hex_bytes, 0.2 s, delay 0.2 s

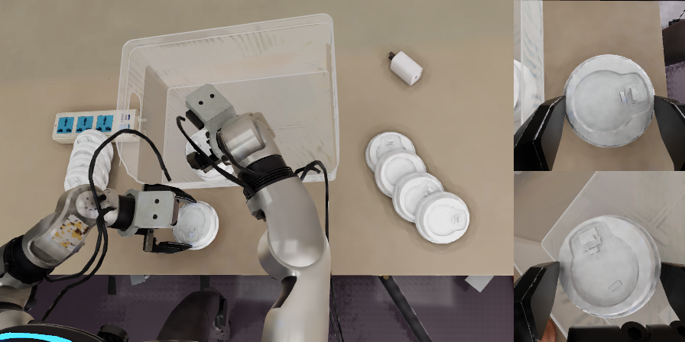R -224 644 230, -62 77 18, 66 38 64, 76. L -255 633 102, 58 81 -4, -5 -1 -100, 69. Camera 705, -21 94 27, 98 22 0

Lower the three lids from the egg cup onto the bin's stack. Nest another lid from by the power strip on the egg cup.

7F88037F180180280A0007FD8087DE7FD810808002
